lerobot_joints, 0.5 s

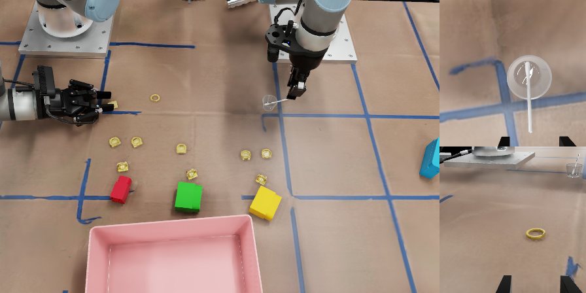R joints 56 -63 135 -94 -53 -167, 291 -218 22, -28 92 -29, 96 29 0, 36. L joints -86 -73 -145 -51 89 103, 294 256 85, 0 -2 -100, -99 16 -1, 36. Camera 866 16 804, -49 6 -87, 2 100 6
{"right_j1.pos": 55.6, "right_j2.pos": -62.9, "right_j3.pos": 134.6, "right_j4.pos": -93.7, "right_j5.pos": -53.2, "right_j6.pos": -167.1, "right_grip.pos": 41, "left_j1.pos": -86.1, "left_j2.pos": -73.2, "left_j3.pos": -145.1, "left_j4.pos": -51.5, "left_j5.pos": 89.2, "left_j6.pos": 103.0, "left_grip.pos": 41}

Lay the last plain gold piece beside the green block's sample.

{"right_j1.pos": 60.9, "right_j2.pos": -79.9, "right_j3.pos": 142.1, "right_j4.pos": -109.4, "right_j5.pos": -56.4, "right_j6.pos": -149.9, "right_grip.pos": 42, "left_j1.pos": -86.1, "left_j2.pos": -73.2, "left_j3.pos": -145.1, "left_j4.pos": -51.5, "left_j5.pos": 89.2, "left_j6.pos": 103.0, "left_grip.pos": 41}
